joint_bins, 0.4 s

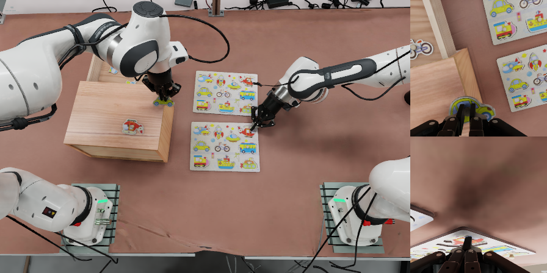R joints -33 60 57 -128 -6 142 69, 323 -153 17, -54 54 -64, -71 -70 1, 0. L joints -24 -3 -16 -125 -3 114 -21, 358 200 256, -13 6 -99, -32 -95 -2, 12. Camera -52 39 1041, 31 2 -95, 0 -100 -2

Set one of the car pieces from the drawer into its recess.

128 128 128 128 128 128 128 0 112 139 112 138 127 131 96 1
